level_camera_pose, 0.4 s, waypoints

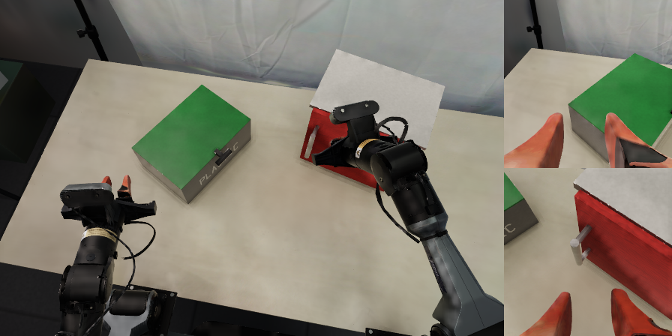R 185 656 362, -15 80 59, 97 0 24, 30. L -265 654 276, -6 39 92, 100 3 5, 29. Camera 970, 0 90 43, 100 0 0
R546664341485580559597500524030 L434664319494539592600503505029

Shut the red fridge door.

R546664339486580558597500524030 L435664320497539592600502503030
